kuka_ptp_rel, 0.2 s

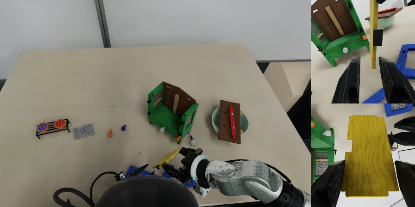R joints -40 -73 19 -43 -76 -51 21, 254 -61 143, 53 59 -62, -71 70 5, 59. L joints -14 52 -55 -24 -9 -10 21, 240 3 86, 70 -72 0, -66 -65 -38, 23. Camera 19 2 671, 63 -3 -78, -2 -100 2

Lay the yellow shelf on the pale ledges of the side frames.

R: PTP_REL {A1 -0.01, A2 -0.01, A3 0.07, A4 -0.39, A5 0.53, A6 0.16, A7 1.01}
R: GRIP(18.6)
L: PTP_REL {A1 0.03, A2 0.12, A3 0.02, A4 -0.28, A5 -0.07, A6 0.18, A7 0.03}
L: GRIP(20.9)
